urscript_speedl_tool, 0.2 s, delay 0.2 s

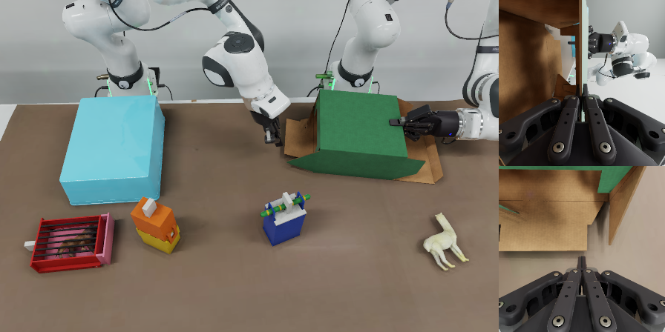R 100 831 691, 34 94 -6, -11 -2 -99, 1. L 422 766 713, -99 8 7, -8 -100 1, 5. Camera 889, 2 81 59, 100 -2 0

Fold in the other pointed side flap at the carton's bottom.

speedl(in_tool([0.021, 0.127, 0.010, 0.01, 0.00, 0.04]), a=5) # right
rq_move(254) # right
speedl(in_tool([0.000, 0.000, 0.000, 0.00, 0.00, 0.00]), a=5) # left
rq_move(254) # left
